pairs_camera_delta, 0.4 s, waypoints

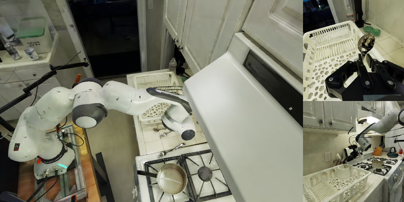R 186 21 1039, 4 -41 91, 98 18 4, 15. Camera 966, 0 -64 -77

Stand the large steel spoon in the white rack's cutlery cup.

position x=+9 y=+12 z=+13 rotation rx=+0.8 ry=+0.2 rz=+2.7 grip=-15
